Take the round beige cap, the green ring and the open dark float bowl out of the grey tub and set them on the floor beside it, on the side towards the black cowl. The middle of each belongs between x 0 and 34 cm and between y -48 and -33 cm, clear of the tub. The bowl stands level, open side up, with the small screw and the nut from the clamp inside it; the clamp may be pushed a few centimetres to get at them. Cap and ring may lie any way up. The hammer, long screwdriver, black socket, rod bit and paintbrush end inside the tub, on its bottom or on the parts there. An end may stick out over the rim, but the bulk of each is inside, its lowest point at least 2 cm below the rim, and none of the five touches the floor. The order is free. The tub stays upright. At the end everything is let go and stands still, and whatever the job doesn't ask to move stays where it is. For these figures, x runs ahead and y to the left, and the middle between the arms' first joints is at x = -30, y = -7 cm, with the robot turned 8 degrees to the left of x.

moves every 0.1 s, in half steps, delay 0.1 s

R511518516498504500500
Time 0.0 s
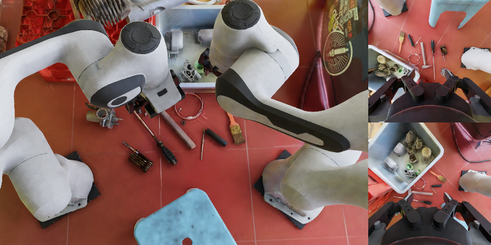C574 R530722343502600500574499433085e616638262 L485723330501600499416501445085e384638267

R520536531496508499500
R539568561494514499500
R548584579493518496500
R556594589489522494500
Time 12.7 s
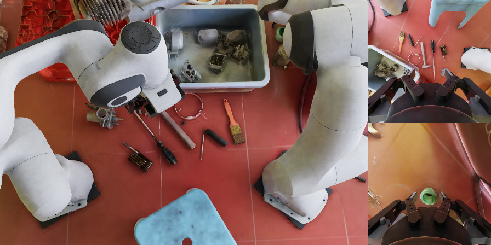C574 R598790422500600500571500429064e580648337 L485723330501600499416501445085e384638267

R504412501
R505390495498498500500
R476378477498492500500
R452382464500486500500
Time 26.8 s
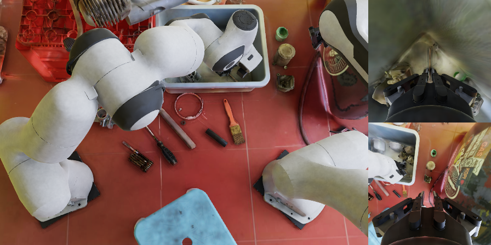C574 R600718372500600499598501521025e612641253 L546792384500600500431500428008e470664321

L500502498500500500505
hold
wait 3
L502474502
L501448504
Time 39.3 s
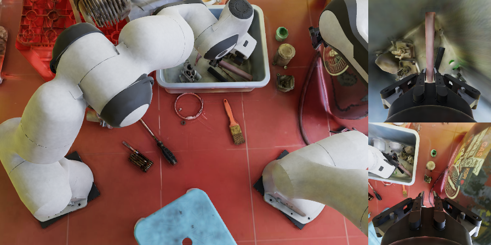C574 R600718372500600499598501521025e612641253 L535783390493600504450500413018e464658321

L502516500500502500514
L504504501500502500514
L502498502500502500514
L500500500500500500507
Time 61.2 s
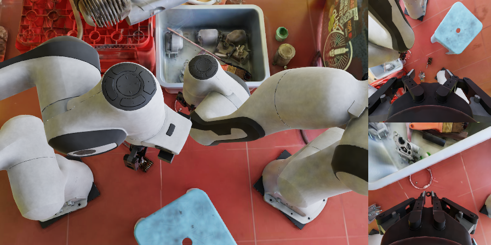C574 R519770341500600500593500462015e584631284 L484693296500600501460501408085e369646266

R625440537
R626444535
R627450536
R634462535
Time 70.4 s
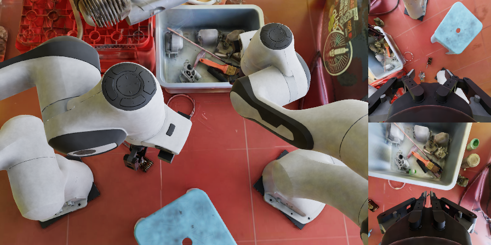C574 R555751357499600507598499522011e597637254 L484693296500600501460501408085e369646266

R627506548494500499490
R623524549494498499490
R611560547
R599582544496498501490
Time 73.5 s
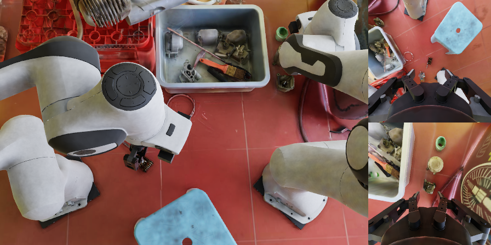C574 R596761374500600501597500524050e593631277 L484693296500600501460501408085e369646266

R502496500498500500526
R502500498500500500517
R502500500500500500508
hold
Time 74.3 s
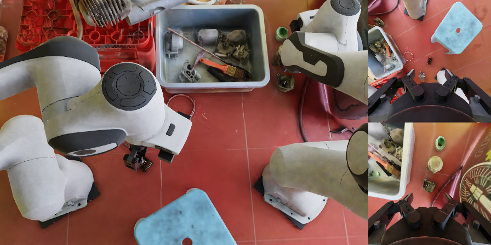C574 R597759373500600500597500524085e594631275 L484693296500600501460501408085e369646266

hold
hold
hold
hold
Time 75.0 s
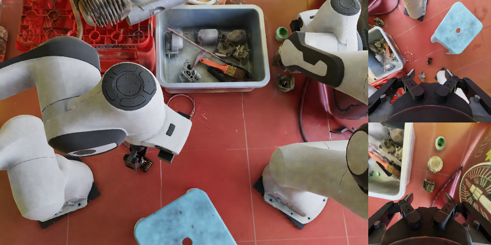C574 R597759374500600500597500524085e593631275 L484693296500600501460501408085e369646266

done
